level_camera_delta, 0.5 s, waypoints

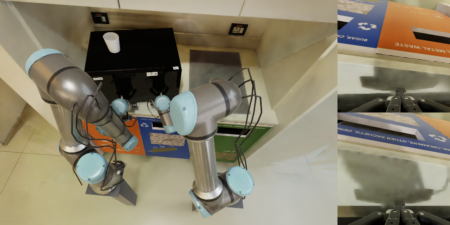R -28 969 683, -6 81 58, -99 1 -10, 1. L -234 969 658, -6 81 58, -99 -1 -10, 0. Camera 991, 2 85 53, 100 -3 0

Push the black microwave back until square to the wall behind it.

R493493511502502501499 L496495514502502500499
